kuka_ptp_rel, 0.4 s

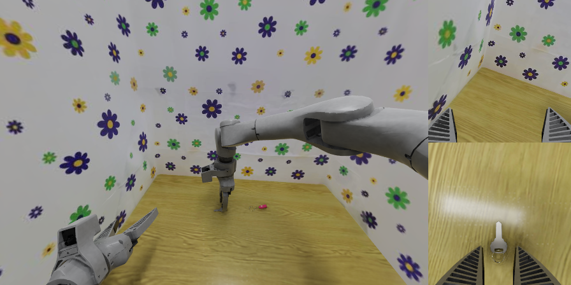R joints 23 -13 -111 -77 32 -50 59, 390 -16 37, 0 0 -100, 99 15 0, 42. L joints 141 -17 -10 -168 -16 32 -10, 209 266 169, 92 2 -38, 13 -95 28, 119. Base. Camera -122 22 594, 90 1 -44, 1 -100 1

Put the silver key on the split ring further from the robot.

R: PTP_REL {A1 -1.28, A2 0.98, A3 -0.15, A4 1.83, A5 -0.36, A6 0.72, A7 -0.33}
R: GRIP(42.2)
L: GRIP(119.2)
